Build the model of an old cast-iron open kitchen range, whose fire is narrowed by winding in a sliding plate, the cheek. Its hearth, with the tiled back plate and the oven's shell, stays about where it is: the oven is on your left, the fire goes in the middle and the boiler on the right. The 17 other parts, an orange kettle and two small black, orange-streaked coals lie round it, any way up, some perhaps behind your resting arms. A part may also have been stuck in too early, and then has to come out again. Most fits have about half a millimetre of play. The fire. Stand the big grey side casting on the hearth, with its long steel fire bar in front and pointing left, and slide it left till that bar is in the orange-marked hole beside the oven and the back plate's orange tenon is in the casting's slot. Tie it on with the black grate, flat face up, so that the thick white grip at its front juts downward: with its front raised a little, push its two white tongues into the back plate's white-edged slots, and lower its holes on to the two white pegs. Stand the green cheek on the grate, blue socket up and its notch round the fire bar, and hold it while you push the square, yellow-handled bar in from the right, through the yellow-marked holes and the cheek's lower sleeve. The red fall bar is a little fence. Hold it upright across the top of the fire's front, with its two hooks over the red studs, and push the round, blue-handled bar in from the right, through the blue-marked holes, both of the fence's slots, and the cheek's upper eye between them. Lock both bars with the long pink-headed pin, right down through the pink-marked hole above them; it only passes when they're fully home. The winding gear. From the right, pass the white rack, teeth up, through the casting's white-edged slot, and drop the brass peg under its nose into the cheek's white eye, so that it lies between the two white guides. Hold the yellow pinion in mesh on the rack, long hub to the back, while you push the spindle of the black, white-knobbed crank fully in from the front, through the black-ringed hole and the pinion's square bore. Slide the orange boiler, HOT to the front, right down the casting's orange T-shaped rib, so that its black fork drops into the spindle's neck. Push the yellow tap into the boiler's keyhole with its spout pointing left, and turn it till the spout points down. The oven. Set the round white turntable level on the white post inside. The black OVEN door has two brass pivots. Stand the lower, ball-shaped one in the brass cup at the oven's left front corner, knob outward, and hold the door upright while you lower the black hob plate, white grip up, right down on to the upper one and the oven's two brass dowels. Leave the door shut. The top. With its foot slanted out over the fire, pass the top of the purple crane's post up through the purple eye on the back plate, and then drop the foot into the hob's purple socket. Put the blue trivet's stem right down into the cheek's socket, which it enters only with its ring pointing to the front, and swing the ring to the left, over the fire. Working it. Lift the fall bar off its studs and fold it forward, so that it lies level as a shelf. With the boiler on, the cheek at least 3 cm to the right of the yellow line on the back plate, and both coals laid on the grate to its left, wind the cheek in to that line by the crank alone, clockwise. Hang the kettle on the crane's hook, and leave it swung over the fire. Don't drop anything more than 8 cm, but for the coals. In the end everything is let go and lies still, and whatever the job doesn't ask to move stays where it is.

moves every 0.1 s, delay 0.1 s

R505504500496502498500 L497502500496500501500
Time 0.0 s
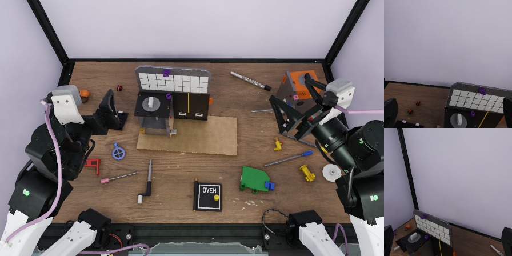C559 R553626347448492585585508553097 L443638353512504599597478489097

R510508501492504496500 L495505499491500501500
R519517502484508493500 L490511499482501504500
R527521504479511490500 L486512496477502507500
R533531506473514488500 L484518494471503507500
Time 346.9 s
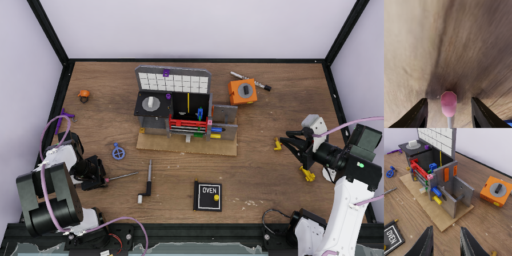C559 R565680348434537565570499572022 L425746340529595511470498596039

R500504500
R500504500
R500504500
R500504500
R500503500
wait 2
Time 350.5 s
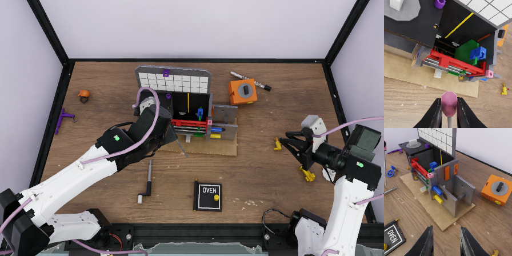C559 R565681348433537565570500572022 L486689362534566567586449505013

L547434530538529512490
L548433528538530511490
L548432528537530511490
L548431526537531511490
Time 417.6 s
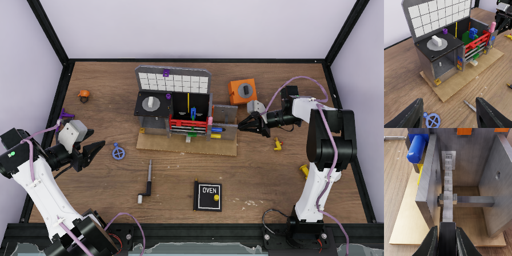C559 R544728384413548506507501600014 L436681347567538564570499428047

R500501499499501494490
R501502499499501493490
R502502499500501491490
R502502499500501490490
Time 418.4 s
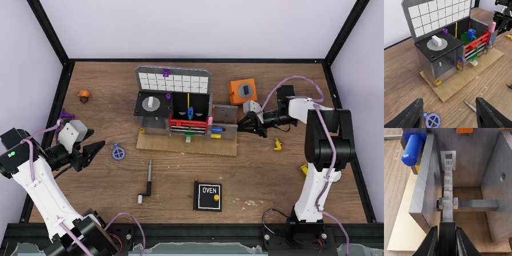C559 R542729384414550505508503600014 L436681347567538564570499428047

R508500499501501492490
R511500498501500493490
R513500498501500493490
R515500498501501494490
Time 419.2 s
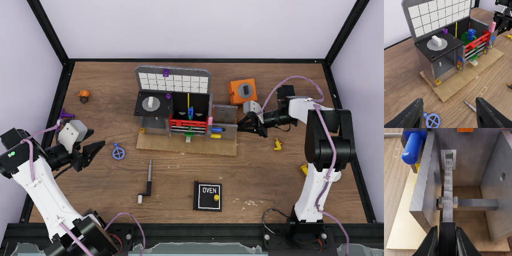C559 R542729384414551506507501600014 L436681347567538564570499428047

R520501496499501496490
R519501496499500497490
R519501496499500497490
R519501496498500497490
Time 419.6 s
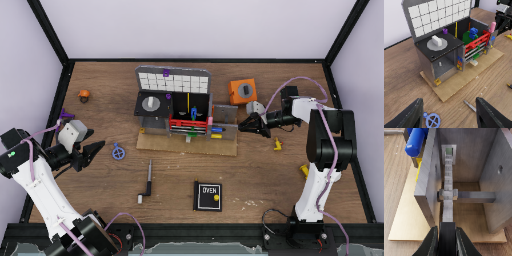C559 R545729384414551506507500600014 L436681347567538564570499428047

R516501496498501497490
R513501497498501497490
R512501497498500497490
R511501497498500497490
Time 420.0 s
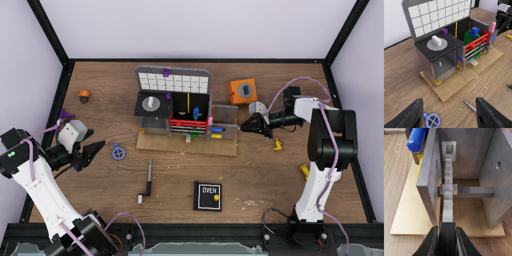C559 R547729384414551506507500600014 L436681347567538564570499428047

R511501497498500497490
R511501497498501497490
R511501497498501497490
R511501497498501497490
R511501497498501497490
R513501498498501497490
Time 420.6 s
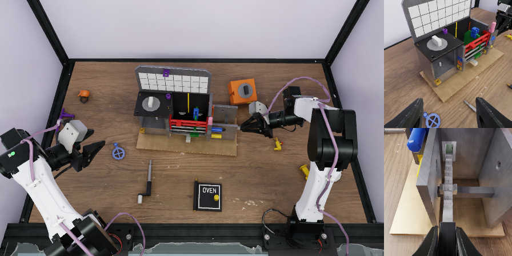C559 R547729384414551506507500600014 L436681347567538564570499428047

R514502498498501497490
R513502500499501497490
R511502502500501497490
R510503503500501497490
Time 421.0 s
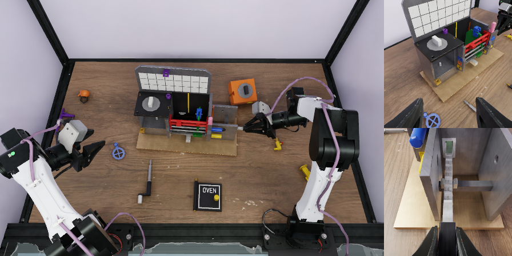C559 R549729383414551507508501600014 L436681347567538564570499428047

R510503504500501497490
R509503504501501497490
R508502504501501497490
R508502504501501496490
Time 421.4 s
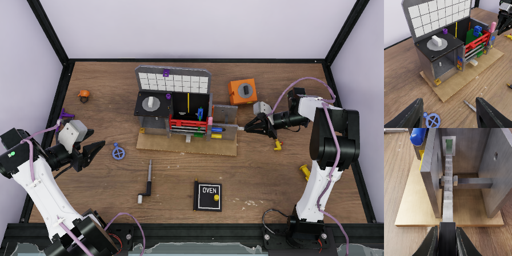C559 R550729383414550506508502600014 L436681347567538564570499428047

R507502504501501497490
R507502504501501497490
R507502504501501497490
R507502504501501497490
R507502505501501497490
R506502504501501497490
R505502505501501497490
R504502505501501497490
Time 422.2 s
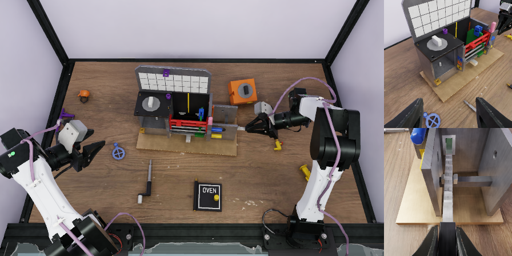C559 R551729383414550506509502600014 L436681347567538564570499428047

R504502505501501497490
R504502505501501497490
R504502505501501497490
R504502505501501497490
R504503505502501497490
R504502504502501497490
R503502504502501497490
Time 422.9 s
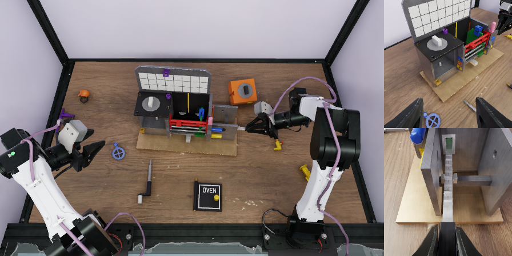C559 R551729383414551507509502600014 L436681347567538564570499428047

R503502504502501497490
R503502504502501497490
R503502504502501497490
R503502504502501497490
R503502504502501497490
R503502504502501498490
R503502503
R501502503
R499503502501500499490
R497503501501500500490
R495503501501499501490
R495503501
R495503501
R496503501
R496503501
R496503501
R496503501
R496503501
R496503501
R497503501
R497503501
R497503501
R497503501
R497503501
R497503501
R497502501
R497502500
R497501500
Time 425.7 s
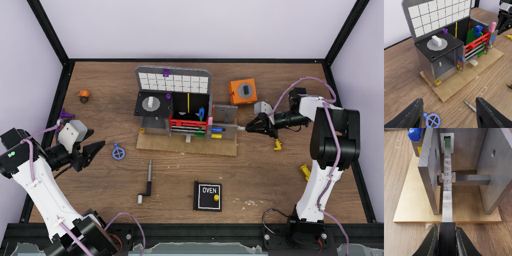C559 R551730383414551507509501600014 L436681347567538564570499428047

R497501499
R497501499
R497501499
R497501499
R497501499
R497501499
R497501499
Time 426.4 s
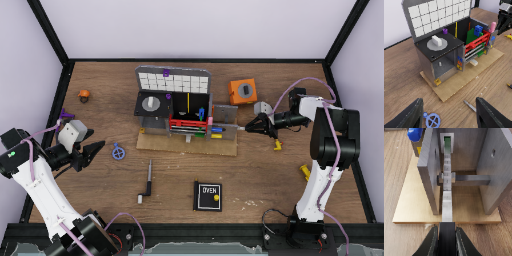C559 R551730384414551507509501600014 L436681347567538564570499428047

R498501499
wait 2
R496498499
R494496499500499502490
R492495498500499503490
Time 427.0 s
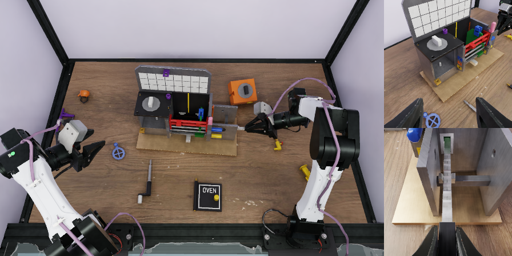C559 R550730384414551507509501600014 L436681347567538564570499428047

R491493498500499504490
R493493497500499504490
R494493497500499504490
R496492497500500504490
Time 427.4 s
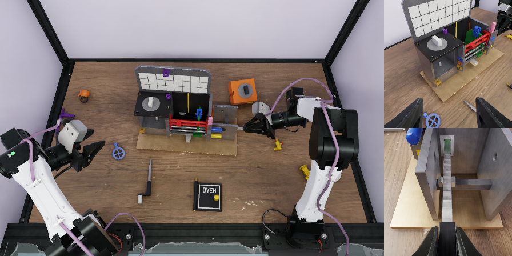C559 R549730384414550507508501600014 L436681347567538564570499428047

R496492497499500504490
R496492497499500503490
R496492497500499503490
R497492497500499503490
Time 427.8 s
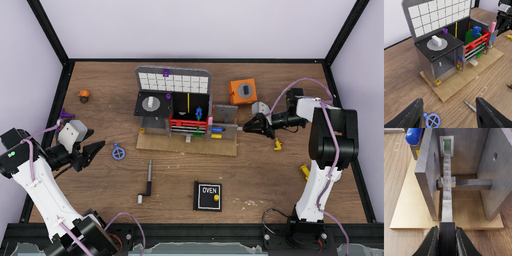C559 R549730384414550507509501600014 L436681347567538564570499428047

R497492497500499503490
R497492497500499503490
R497492497500499503490
R497492497500499503490
R497492497500499503490
R497492497500499503490
R497492497500499503490
R497492498
R497493498
R497493498
R497493498
R497493498
R497493498
R498493498
R498494498
R498494498
R498494498
R498495498
R498495498
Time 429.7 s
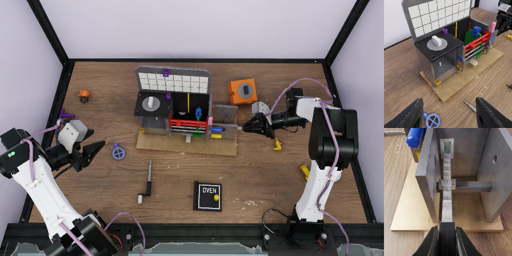C559 R548730384413549507509501600014 L436681347567538564570499428047

R500498500501501498490
R502501501501502495490
R502502501501502495490
R502502501501502496490
R503503501501501496536
R503503501501501496536
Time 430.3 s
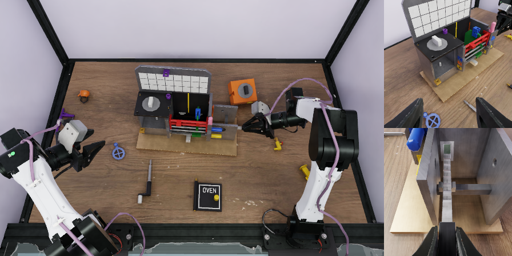C559 R548729384413548508509500600016 L436681347567538564570499428047

R503503501501501496530
R504503501501502496500
R504503501501502496500
R505503502501502496500
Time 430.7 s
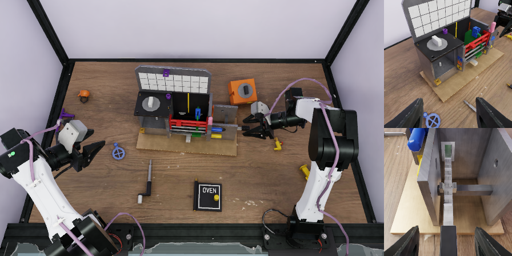C559 R548729383413548507508500600048 L436681347567538564570499428047

R505503502500502496500
R508499505500501498500
R512496508500501501500
R524491507
R534488504500501499500
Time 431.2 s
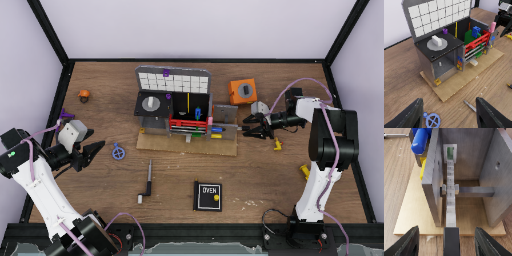C559 R548728383412547507508500600048 L436681347567538564570499428047

R550488493496506493500
R558487482492509489500
R555495472487516482500
R552499467484521475500
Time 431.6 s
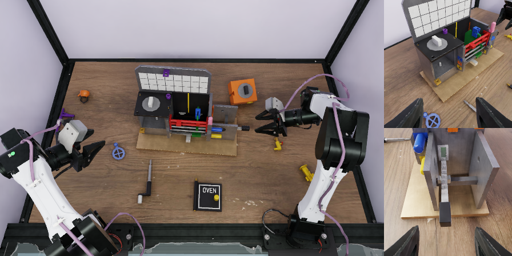C559 R560723383413548511514503599048 L436681347567538564570499428047

R548505462480525471496
R549511464477528469500
R553517465474531468500
R555520464472533467500
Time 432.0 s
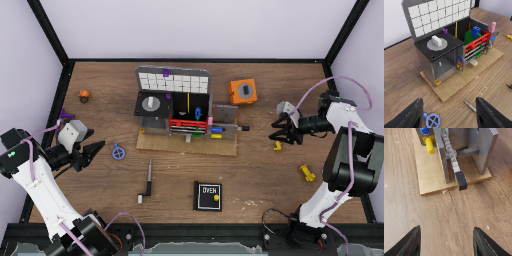C559 R570718372427566520534510593045 L436681347567538564570499428047

R557519462472534467500
R558517460473535467500
R559516459473535467500
R560515457473536466500
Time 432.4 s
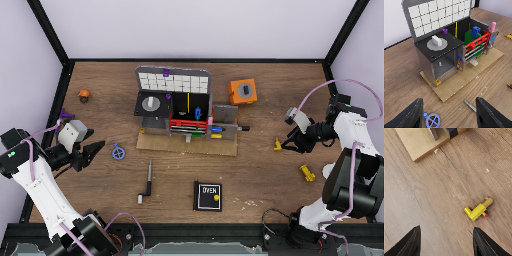C559 R581719363452585521561515578045 L436681347567538564570499428047

R560514457473536466500
R561512455473536466500
R556520462478531470500
R550529470482527473500
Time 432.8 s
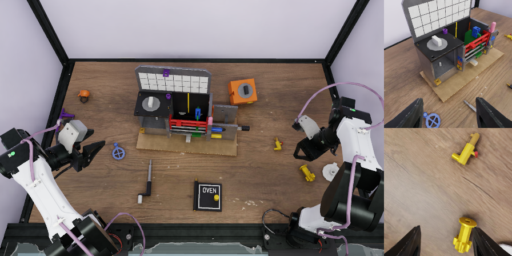C559 R592721353479597512583511555045 L436681347567538564570499428047

R539534479487519479500
R531533489492513483500
R526525498497508487500
R521520500498505489500
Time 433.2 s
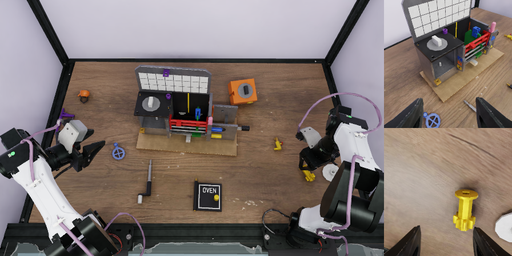C559 R597728346491600502590508542045 L436681347567538564570499428047

R519513501498504490500
R519509500498504491500
R519508499497505491500
R519508498497504491500
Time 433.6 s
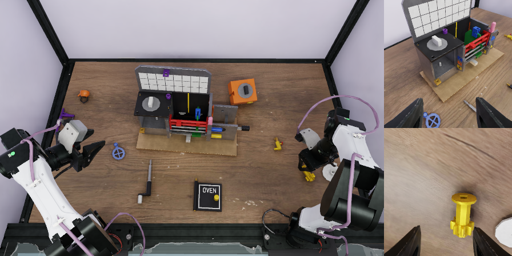C559 R597730347491600503591507542045 L436681347567538564570499428047

R518508498497504491500
R519508498497504491500
R518507497497504491500
R518508497497504491500
R518508497497504491500
R518508497497504491500
R518507496497504491500
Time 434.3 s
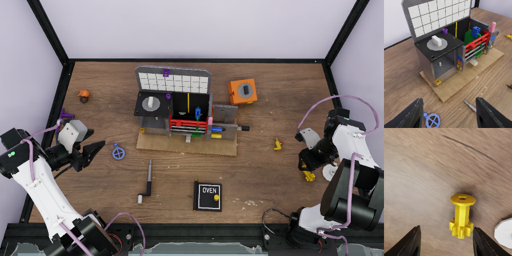C559 R598731347492600503591506541045 L436681347567538564570499428047

R518507496496504491500
R517506497497504492500
R515506497497504493500
R515505498497504493500
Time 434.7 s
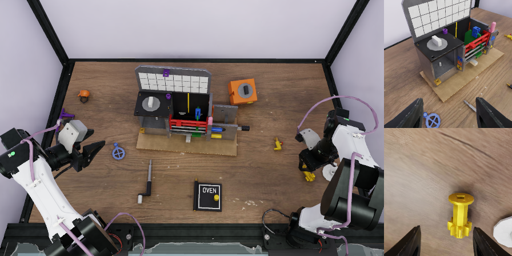C559 R598731347493600503591505541045 L436681347567538564570499428047

R514505497497503493500
R514504497497503493500
R514504497497503493500
R514504497498503493500
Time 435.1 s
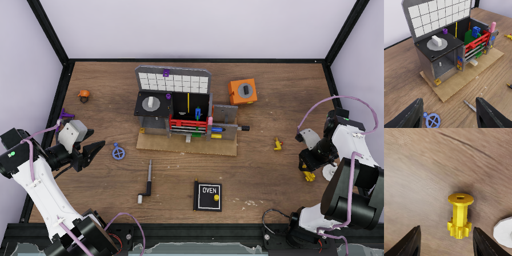C559 R598731347493600502591505541045 L436681347567538564570499428047

R514504497498503493500
R514504497498503493500
R514504497497503493500
R514504497497503493500
R513503497498503494500
R511503498498503495500
R511503498498502495500
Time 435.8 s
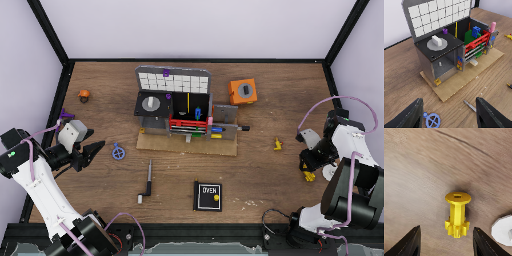C559 R599732347495600502591504540045 L436681347567538564570499428047

R511503497498502495500
R511503497498502495500
R511503497498502495500
R511503497498502495500
R510503497498502495500
R509503498498502496500
R506502498498502497500
R505501499
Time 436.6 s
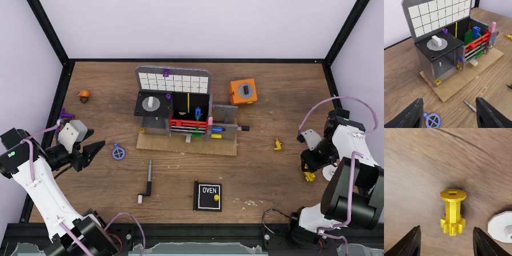C559 R601732347497600501592502540045 L436681347567538564570499428047

R504501499
R503501500
R503501500
R503500500
R503500500
R503500500
R503500500
R503500500
R503500500
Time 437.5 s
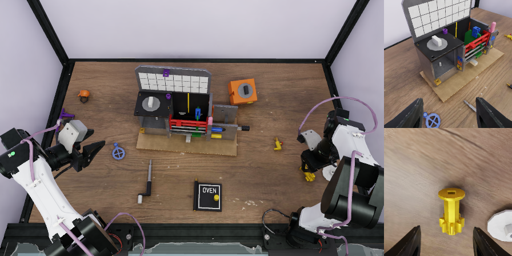C559 R601732346498600500592501539045 L436681347567538564570499428047

R502500500
hold
hold
hold
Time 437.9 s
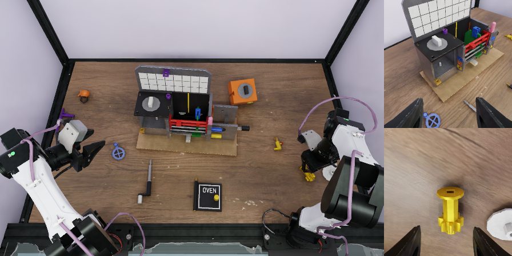C559 R602733346499600500592501538045 L436681347567538564570499428047

R500501501502500496500
R499503501503500492500
R497506500506500484500
R495505500508499478500
R496504503511499475500
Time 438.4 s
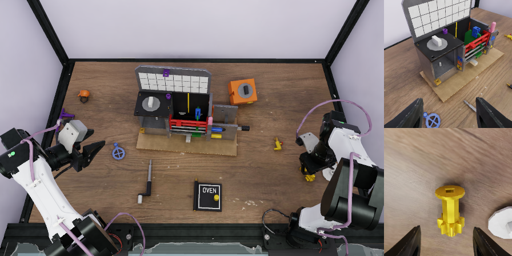C559 R601735345507600500592494538045 L436681347567538564570499428047

R500504506512501474500
R506504508510503480500
R508504509507503487500
R509501510506503492500
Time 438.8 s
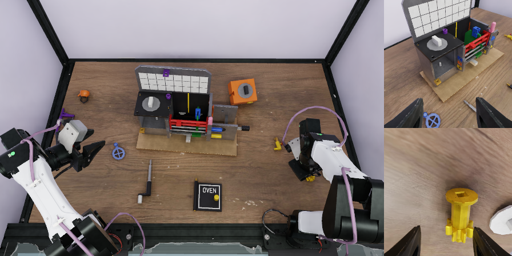C559 R599738344526596507588473540045 L436681347567538564570499428047

R507501508505502495500
R504502504503501497500
R503501502
R502500502
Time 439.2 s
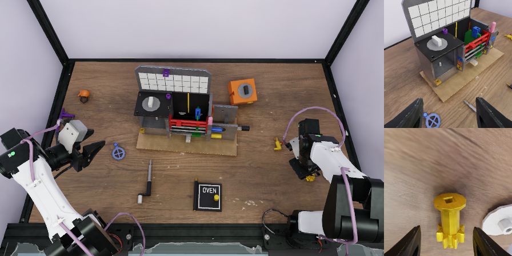C559 R600738345530595510588468537045 L436681347567538564570499428047

R501500502
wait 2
R503504501500499498500
R504508502500498497500
R504508501
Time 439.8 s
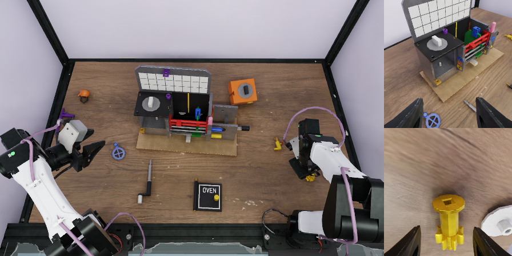C559 R600739346531595510587468536045 L436681347567538564570499428047

R504508502501498498500
R504507504501497498500
R504508504501497498500
R504507504500497498500
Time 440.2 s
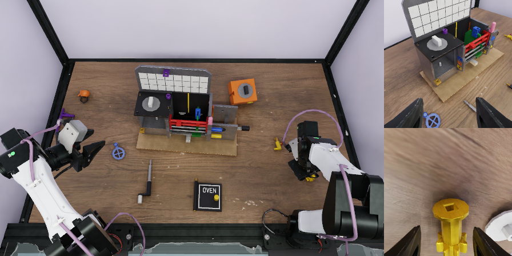C559 R601742346531594510587467536045 L436681347567538564570499428047

R505507503501497498500
R505506503501497498500
R505505502500497498500
R504503502500497498500
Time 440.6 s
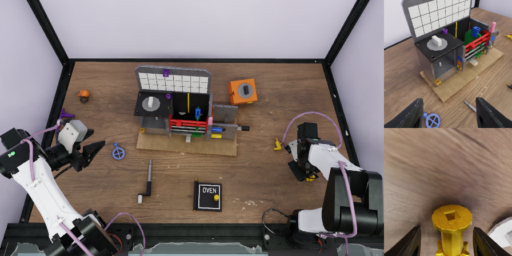C559 R601744346532594511587467537045 L436681347567538564570499428047

R503502502500497498500
R503502502500498498500
R503502501
R503502501
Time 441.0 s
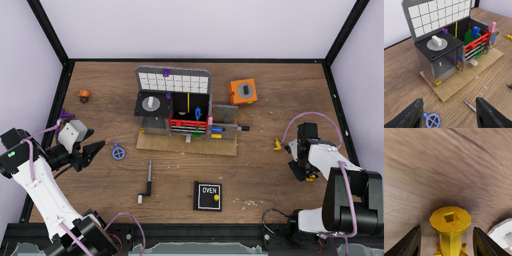C559 R602744347532594512586466537045 L436681347567538564570499428047

R502502501
R502502500
R502502500499498499460
R502502500499498499460
R502493503500498499472
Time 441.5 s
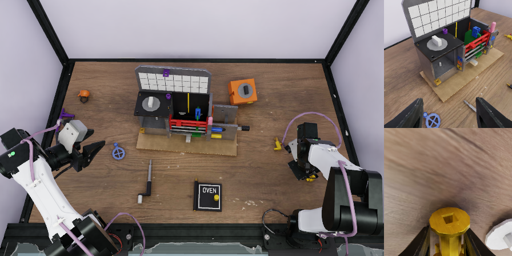C559 R602744347532594512586466537024 L436681347567538564570499428047

R502483506501498499482
R502462505501498499482
R501441505501498499482
R483434514502501504490
